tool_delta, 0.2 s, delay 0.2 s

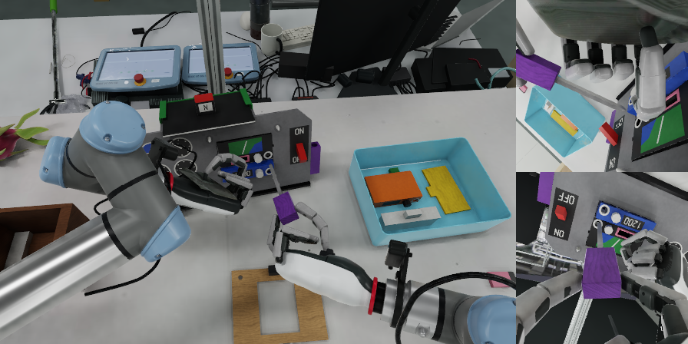R 63 613 284, -27 18 94, -89 32 -32, 36, tips -6 79 237, -4 136 227, -24 81 150, -42 83 144, -64 89 139. L -32 647 435, 60 13 79, 29 88 -38, 0, tips 8 115 218, 3 129 218, 19 91 151, 38 92 152, 53 88 141. Camera 794, 0 85 53, 100 -1 0

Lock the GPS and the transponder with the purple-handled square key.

R503502493496501475464t500500500i500500500 L496528497500501500500t500499500i500500500m500500500
